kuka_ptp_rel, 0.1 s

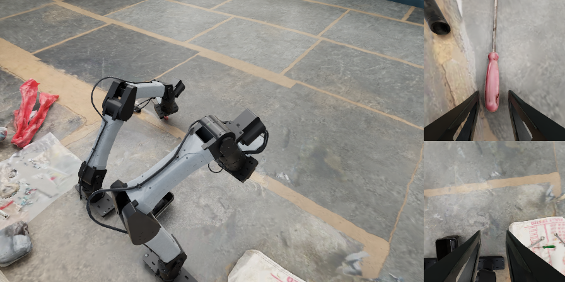R joints -14 77 98 -84 -6 -10, 273 -262 305, 46 -1 -89, -3 -100 -1, 41. L joints 10 136 109 -46 -25 -64, 498 370 22, 17 46 -87, 97 -24 6, 48. Camera -164 -534 937, 53 47 -71, 67 -75 0

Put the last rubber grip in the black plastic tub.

L: PTP_REL {A1 -0.40, A2 -0.78, A3 0.09, A4 -1.08, A5 -0.11, A6 -0.47}
L: GRIP(49.2)
